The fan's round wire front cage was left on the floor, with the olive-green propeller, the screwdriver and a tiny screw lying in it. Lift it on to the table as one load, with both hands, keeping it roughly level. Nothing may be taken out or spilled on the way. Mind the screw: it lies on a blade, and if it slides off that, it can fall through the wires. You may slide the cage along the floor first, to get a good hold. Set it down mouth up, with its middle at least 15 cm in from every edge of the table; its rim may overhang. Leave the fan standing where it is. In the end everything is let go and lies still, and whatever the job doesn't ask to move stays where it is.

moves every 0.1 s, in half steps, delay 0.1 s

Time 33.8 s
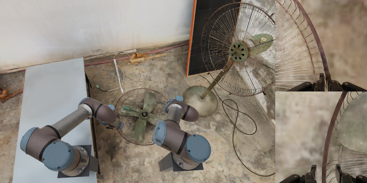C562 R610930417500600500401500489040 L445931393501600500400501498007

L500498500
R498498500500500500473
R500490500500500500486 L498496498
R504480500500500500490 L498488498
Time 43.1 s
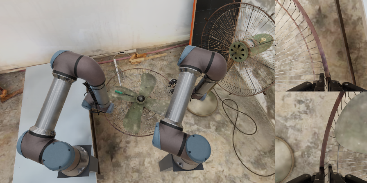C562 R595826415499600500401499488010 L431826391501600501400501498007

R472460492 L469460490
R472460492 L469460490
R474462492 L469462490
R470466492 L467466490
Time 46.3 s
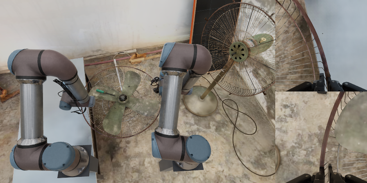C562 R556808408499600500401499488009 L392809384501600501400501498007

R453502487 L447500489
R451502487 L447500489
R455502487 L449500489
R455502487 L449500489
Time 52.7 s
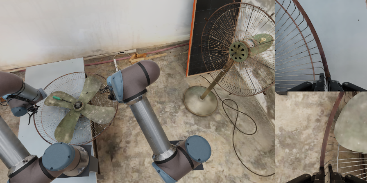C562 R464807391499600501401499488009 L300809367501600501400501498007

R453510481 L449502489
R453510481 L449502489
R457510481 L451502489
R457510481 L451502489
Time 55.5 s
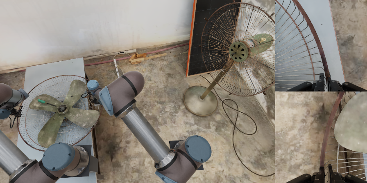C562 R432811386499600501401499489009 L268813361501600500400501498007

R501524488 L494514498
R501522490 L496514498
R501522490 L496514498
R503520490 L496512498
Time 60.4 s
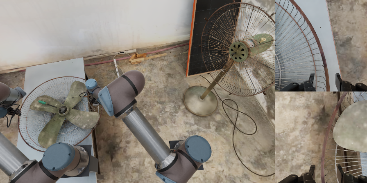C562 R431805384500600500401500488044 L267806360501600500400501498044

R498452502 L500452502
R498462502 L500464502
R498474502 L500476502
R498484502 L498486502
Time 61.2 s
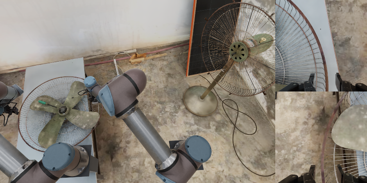C562 R431799384500600500401500488044 L267799361500600500400500498044

hold
hold
hold
hold
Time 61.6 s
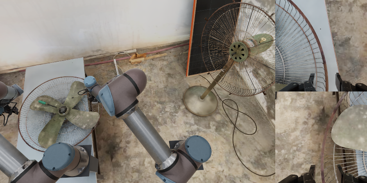C562 R431798384500600500401500488044 L267799361500600500400500498044

hold
hold
hold
hold
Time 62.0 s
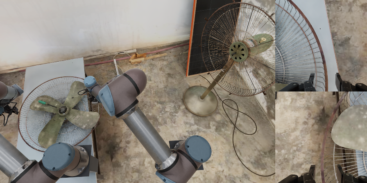C562 R431798384500600500401500488044 L266799361500600500400500498044

hold
hold
hold
hold
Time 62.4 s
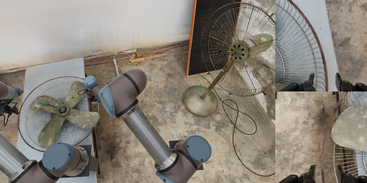C562 R431798384500600500401500488044 L267799361500600500400500498044

hold
hold
hold
hold
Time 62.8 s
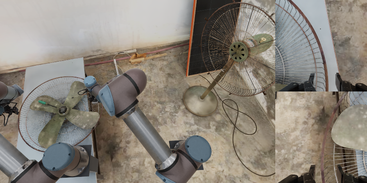C562 R431798384500600500401500488044 L267799361500600500400500498044

done
